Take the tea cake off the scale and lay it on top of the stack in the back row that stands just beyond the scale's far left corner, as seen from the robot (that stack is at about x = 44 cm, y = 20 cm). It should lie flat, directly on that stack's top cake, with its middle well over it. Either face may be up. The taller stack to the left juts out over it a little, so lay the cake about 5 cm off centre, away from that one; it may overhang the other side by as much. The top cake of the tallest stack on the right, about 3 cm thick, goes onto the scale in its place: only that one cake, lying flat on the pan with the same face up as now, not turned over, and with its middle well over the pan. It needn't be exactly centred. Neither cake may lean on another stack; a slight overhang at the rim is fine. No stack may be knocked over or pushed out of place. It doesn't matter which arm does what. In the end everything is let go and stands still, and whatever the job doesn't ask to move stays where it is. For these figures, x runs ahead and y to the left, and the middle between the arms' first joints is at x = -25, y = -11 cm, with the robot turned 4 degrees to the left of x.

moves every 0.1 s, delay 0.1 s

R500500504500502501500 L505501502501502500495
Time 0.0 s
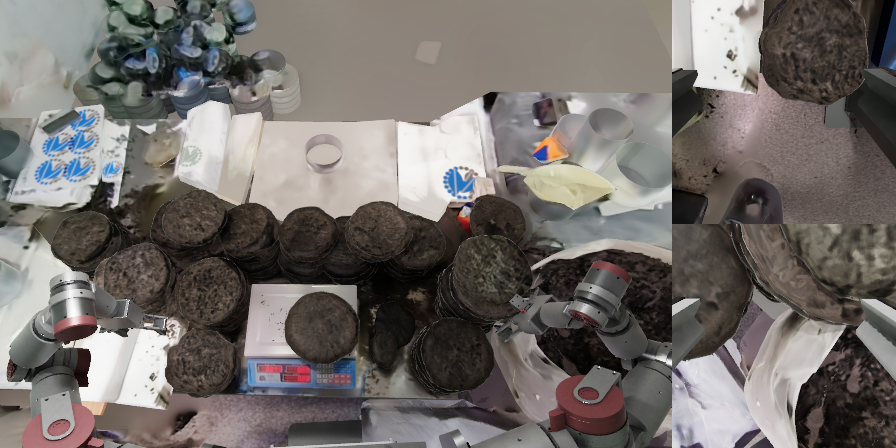C561 R605776333499596529573481565082e653731297 L373774323500600501600500503083e335728297

R499501507499504503500 L511502505502505500495
R499502508498505504500 L514502505502506501500e499489505
R499502508498505503500e509490497 L515502505501505501500e497484505
R499502507499505503500e510488497 L511501506502505501500
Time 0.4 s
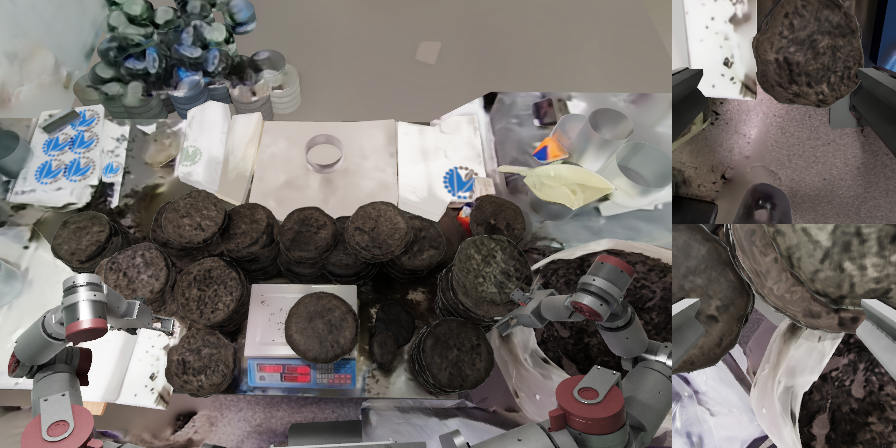C561 R605775336497596528577485562082e654731297 L378776325499600502600501496079e337727299

R501499509500505503500 L513501506502505500500
R501501508499506503491 L513501506502505500494
R500502508499506503491 L514502506502506500494e502490506
R499502508498505504494 L514502506502506500500e501488507
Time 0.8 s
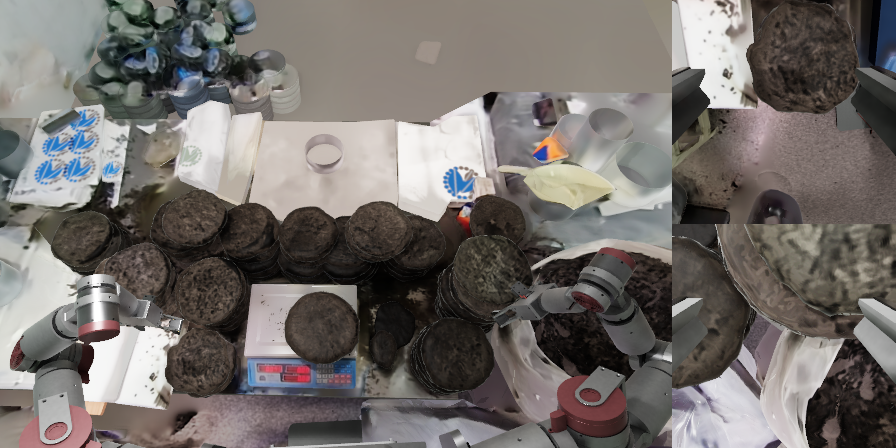C561 R605775340495596528583489555075e656728296 L384778327498600504599503486074e339724302

R499502508498505504500e504496499 L512501506502505501500
R499502508499505503500e504495499 L514501506502505501500
R500500509499505503500 L514501506502506500500
R500501508499505503494 L514501505502506500494
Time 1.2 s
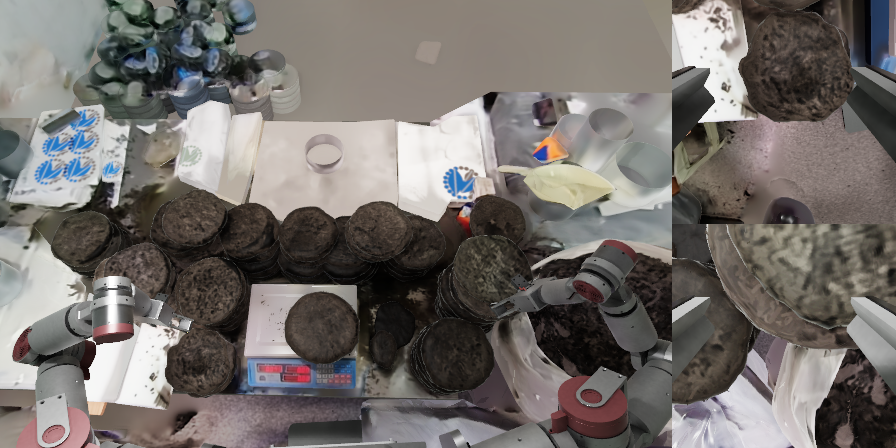C561 R604776344492596526586494550074e657727296 L388779329496600507598505480073e341723305

R499502508499505503494 L514502505502505500494
R499502508499505504500 L515502505501506500495e508495507
R499502508499505504500 L514502505501505501500e508494507
R500502508498505503500 L513501507502505501500
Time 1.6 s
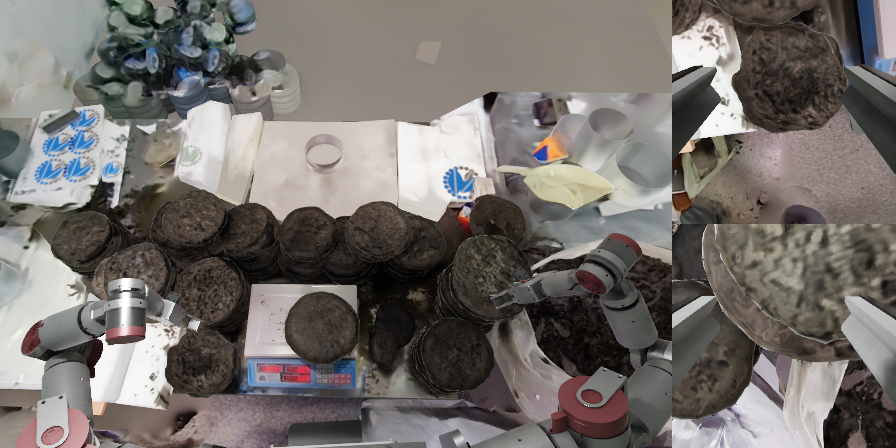C561 R604775348489596526590498544069e656727296 L393780331496600509595507471068e345723308

R499502508498505503500 L514501506502506500500
R498501508499505504495 L514501505502505500494
R499501508499506504495 L515502505502505500494
R499502508499506503500 L515502506502506500500
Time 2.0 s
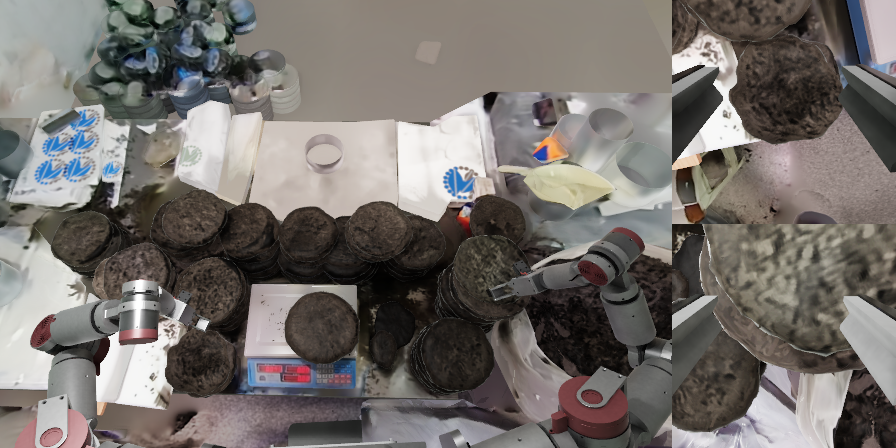C561 R604775352486596526593504537067e656728297 L399781333495599512593509464064e349722310

R499502508499505503500 L514502506502506501500
R499502508499505503500 L514502505502505501500
R499502508498505503500 L514501505501505500500
R498502508498505504494 L514501505501506500494
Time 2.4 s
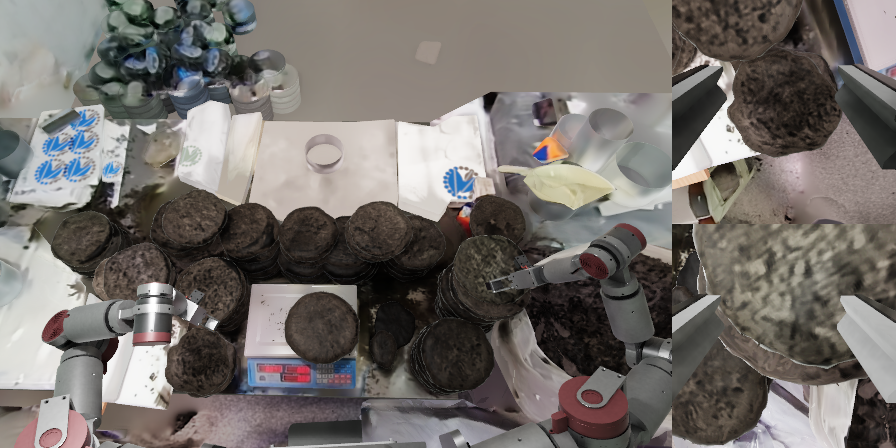C561 R604775355484595525595508529065e655729298 L404783335494599514589511456062e354723313

R498501509499505504494 L514502506502505500494
R499502508499505503500 L514502506502505500500
R499502508499505503500 L514502505502506501500
R499501509499505504500 L514501505501505501500
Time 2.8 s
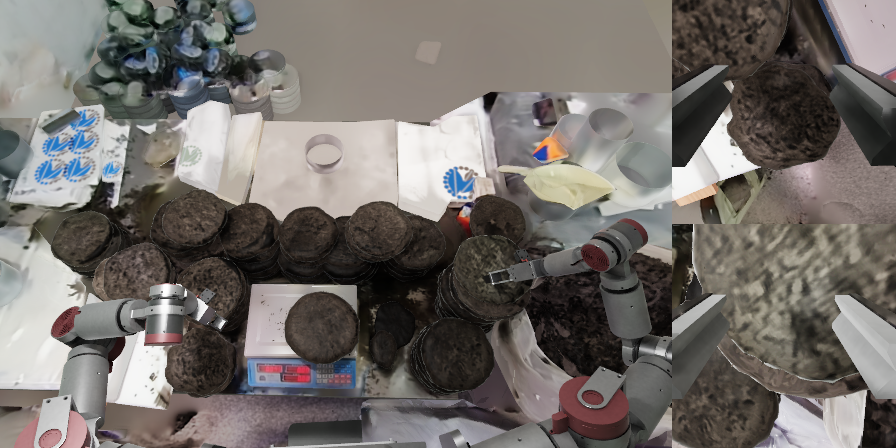C561 R603775359481595525597513522060e654729299 L409785337494598517585514448057e358723314

R499502508499505504500 L514501505501505500500
R499502508499505503494 L514501506502505500493
R499502508498505503494 L514502506502505500493
R499501509499505503500 L515502505502506500500
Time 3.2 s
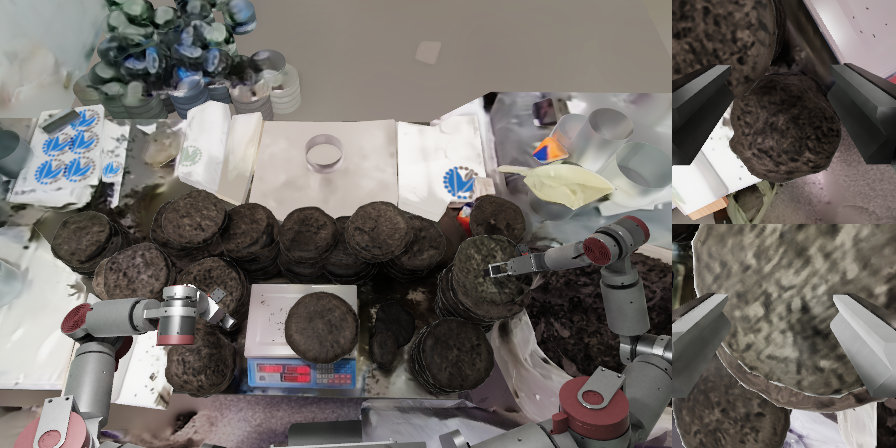C561 R603776363478594525597518515057e653730300 L415786340494598519580516442053e362723316

R499502509499505503500 L514502505501506500500
R499502508499505504500 L514501505501505501500
R498501508499505504500 L514501505502505501500e513504501
R499502508498505503494 L514501505502506500494e511504501
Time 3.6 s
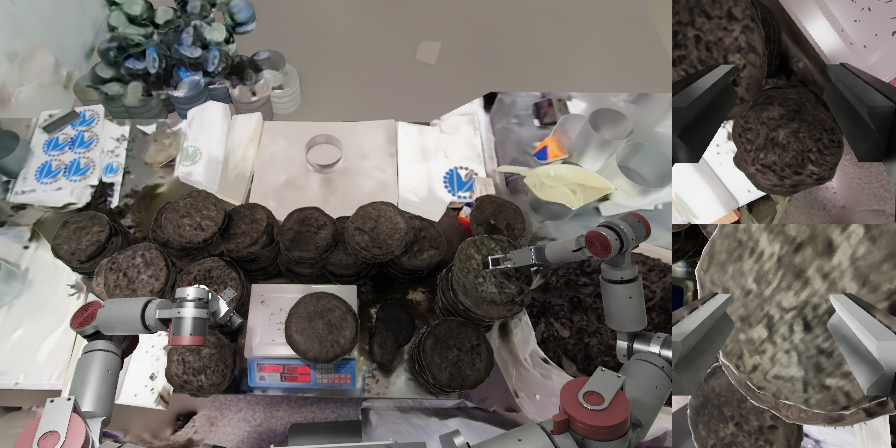C561 R603775367475593526597523508055e652730301 L421787342495597522574518435051e367723317

R499502509499505503494 L514503505501505500494
R499502509499505503500 L514502505501505500500
R499502508499506503500 L514502505502505500500
R498501508499505504500 L514502505502505500500
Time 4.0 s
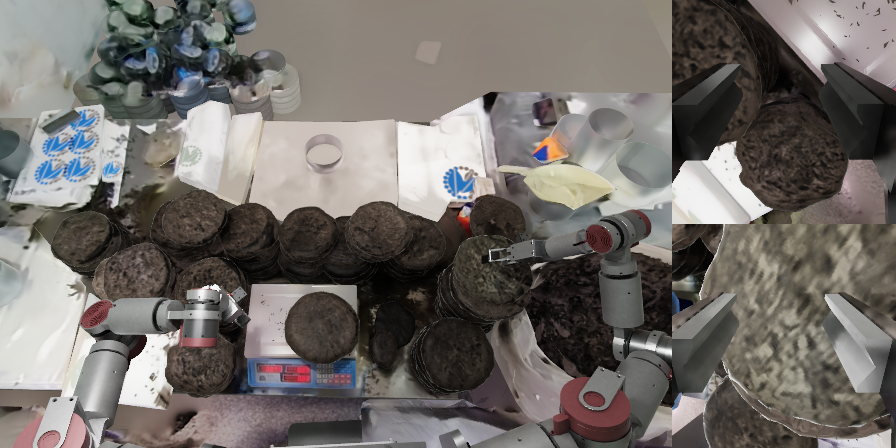C561 R602776371473593527596528500050e650731302 L426789344496597524568520429046e371724318

R499502509499505504500 L514502505501505501500
R499502509499505503495 L514501506501505501494
R499502509499505503495 L514501506502506500494
R499501509498505504500 L514501505502506500500
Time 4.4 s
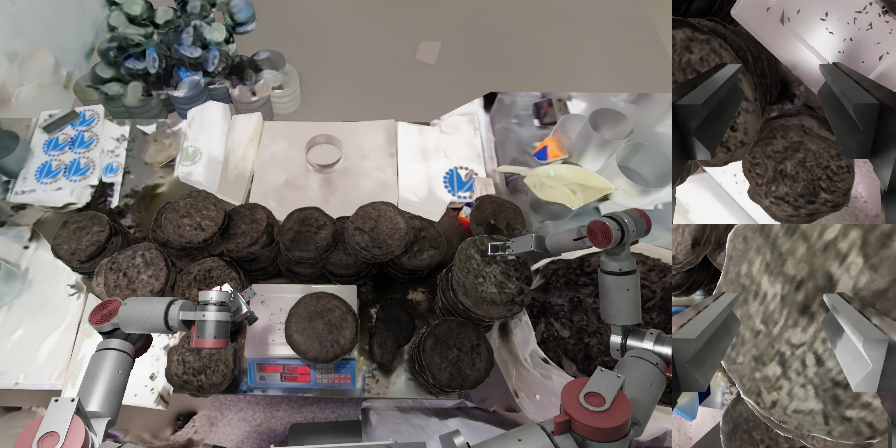C561 R602776375471592528594532493047e649731303 L431790346496596526561523424042e375724319

R499502509498505504500 L514502505501505500500
R499501509499505503500 L514502506501505500500
R499502508499506503500 L514501506502505501500
R499502508499505503494 L514501505502505501494
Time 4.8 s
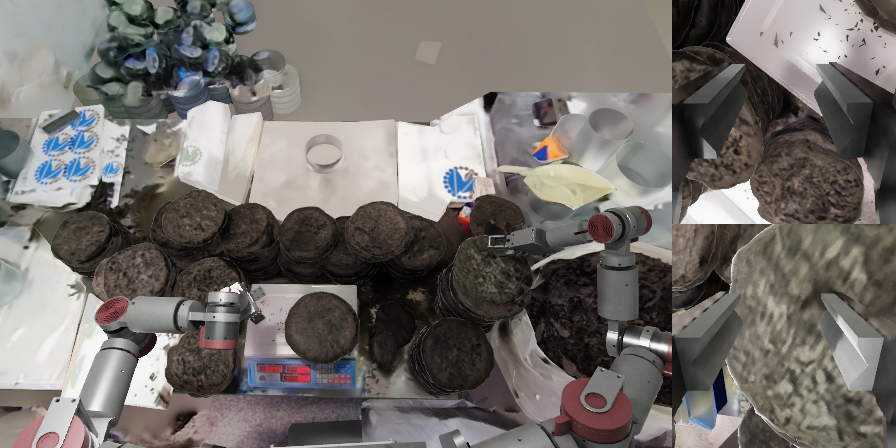C561 R602776379468591528592537486046e648731305 L437792348497596528554525420040e379724319

R499502509499505503494 L515502505502505500494
R499501509499505504500 L514502505501505500500
R499502509499505504500 L514501505501506500500
R499502509499506503500 L514501506502505500500
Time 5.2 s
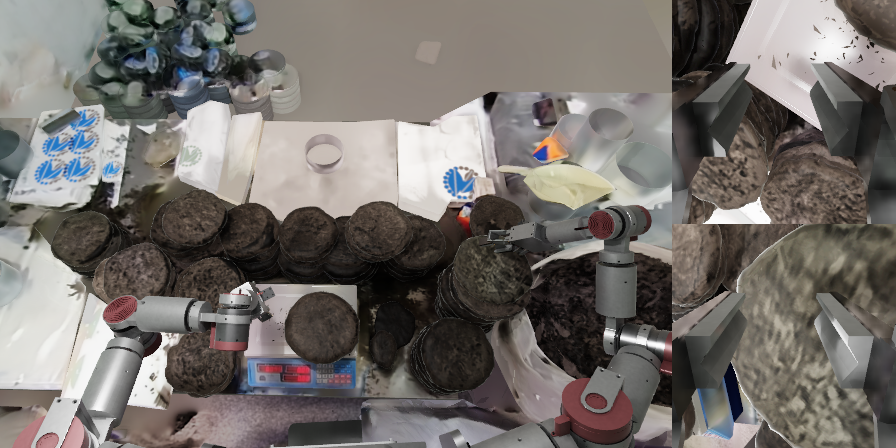C561 R602776383466589529589541479041e646731306 L442793350498595531546528416035e383723320

R499501509499505503500 L514501506502505500500
R499501509499505503494 L514502505501505501493
R499502509499505504494 L514502505501505501493
R499502509499505504500 L514501505502506500500
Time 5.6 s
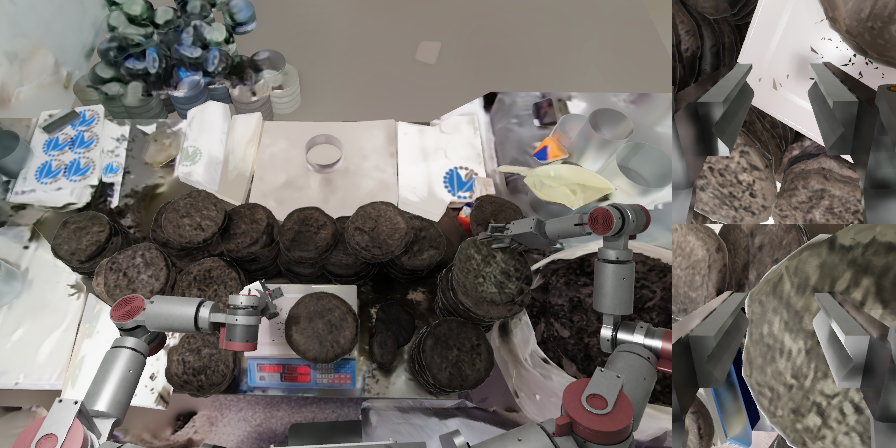C561 R601776387464588531585545471038e645732307 L448795352499595533539530413031e386723320

R499502509499505503500e492503505 L514501505502505500500
R499501509499505503500e491503505 L514501506501505500500
R498502508499505504500 L514501506501505500500
R499502509499505503494 L514501506501505500494
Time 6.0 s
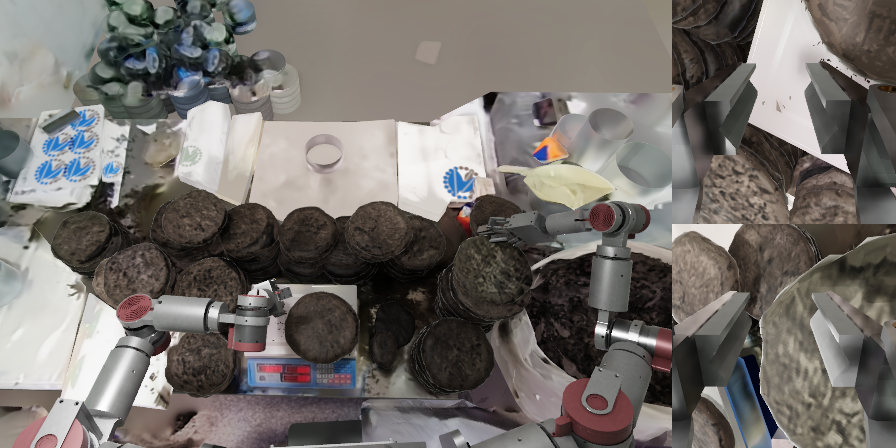C561 R601775391462586533580549465036e642732309 L453796354501594535531533411029e390722320

R499502509498505503494 L514501505502505500494
R499502509498505503500 L514501505502505500500
R499501509499505503500 L514502505501506501500
R499502509499505503500 L514502505501505501500
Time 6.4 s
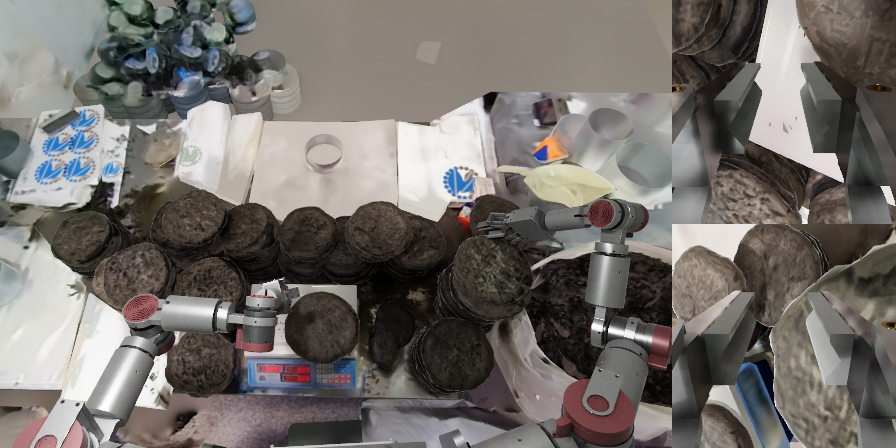C561 R601775395460585534575551458031e641732310 L459797356503593537522535409024e393722320

R499502509499506504500 L514501505502505500500
R499502509499506504495 L514501505502505500494
R500502509499505503495 L514502506501505500494
R499502509499505503500 L514502505501505500500
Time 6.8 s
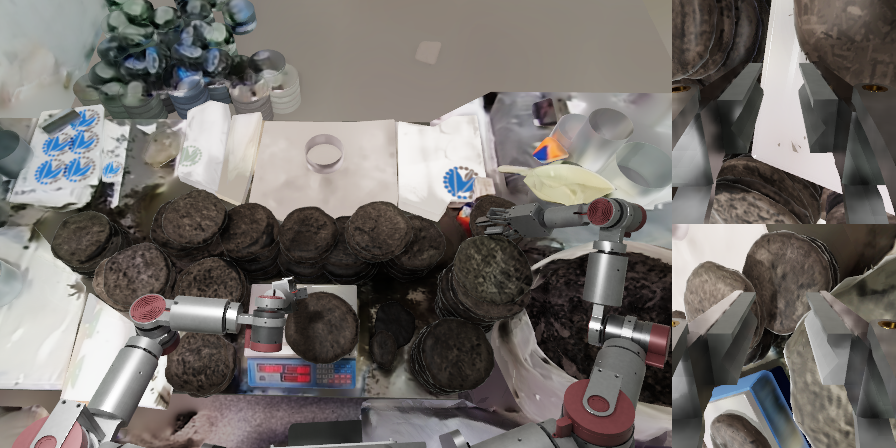C561 R600776399459584536569554452028e639732311 L464799358505592538514537408020e397721319

R499501509499505503500 L514501505501505500500
R499502509499505503500 L514501505501506501500
R500502509499505504500 L514501506502505501500
R500502505499503502500 L514501505502505500494
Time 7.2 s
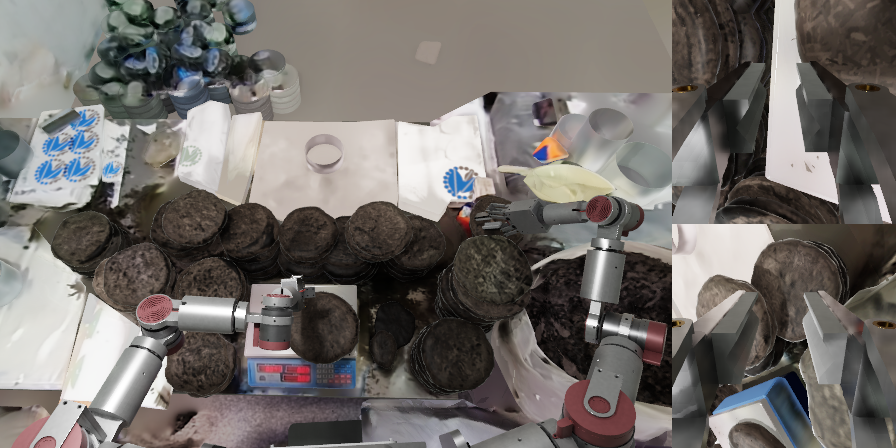C561 R600776403458582538563557447027e638732312 L470800361506592540505539408018e401721319

R500501502e494503502 L515501505501505500494
Re494504501 L514501505501505500500
R498503499 L514501505501505500500
R499503498 L514502505501505500500
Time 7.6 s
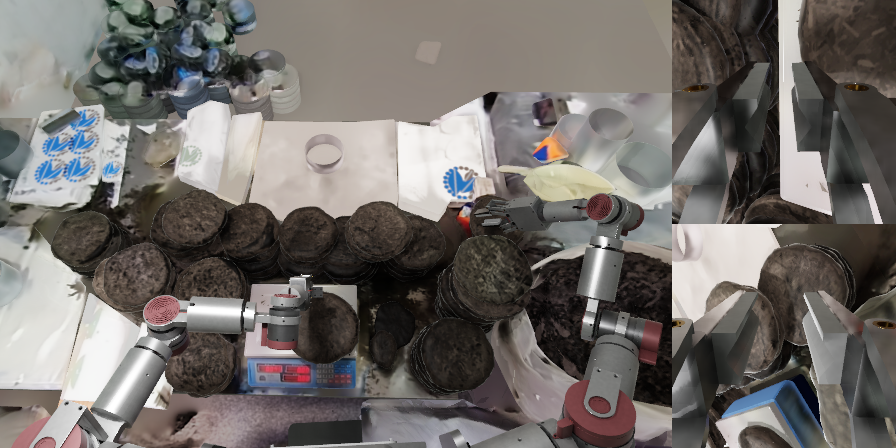C561 R600775405457582539561558446027e636732314 L475802363509591541497541409013e405720318

R500502499 L514502505501505500500
L514502505502505500500
L514501505502505500500
L514501505501505501500
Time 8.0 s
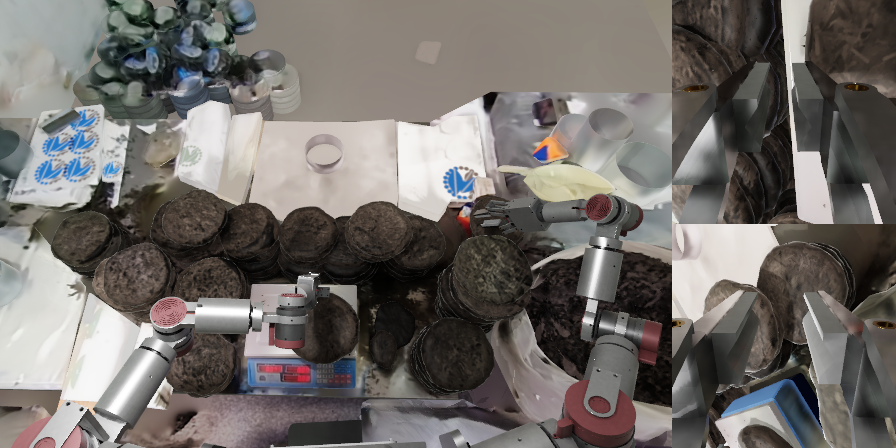C561 R600775404457582539561558446027e636732313 L481803365511590542489543411013e408720317

L514501505501505501500
L514501504501505500500
L511501504501504500500
L509500503501503500500
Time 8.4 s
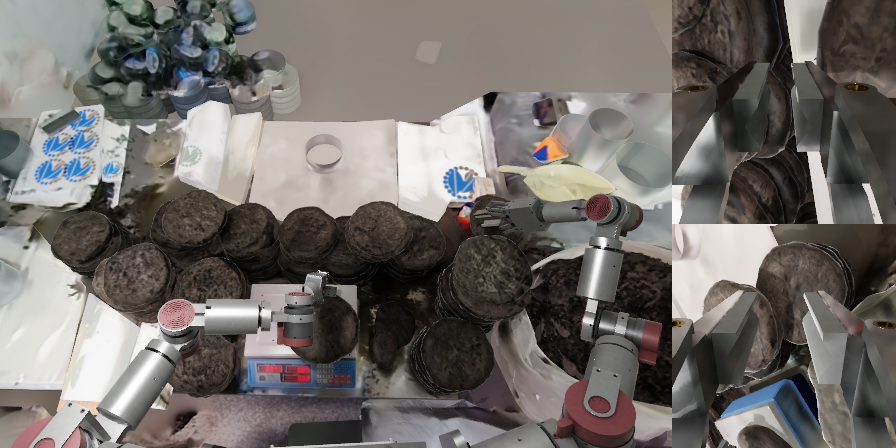C561 R600775404457582538561557445027e636732313 L486805367513589543480545413013e412720316

L509500503500503499488
L509500503500503499488
L508500503501502500500e506493500
Re495503501 L507500503501502500500e506492500
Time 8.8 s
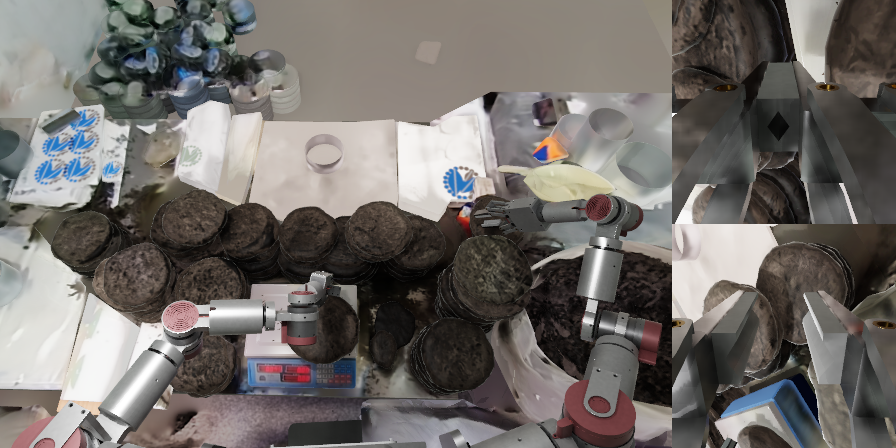C561 R600775404457582538561557445027e636732313 L489806368515589543476545414000e414719315

Re495503501 L506499504
L505499503500501500500
L506499502500502500500
L505499502
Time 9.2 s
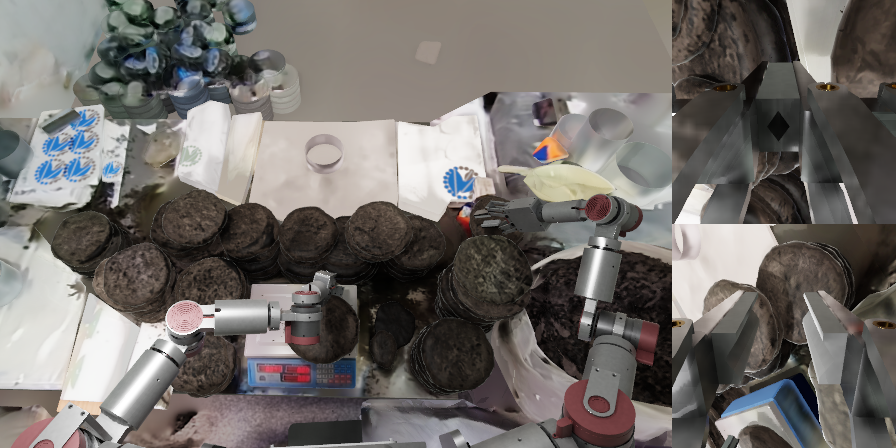C561 R599776404457582538561557445027e635733314 L491806369515589543473546416000e417718314

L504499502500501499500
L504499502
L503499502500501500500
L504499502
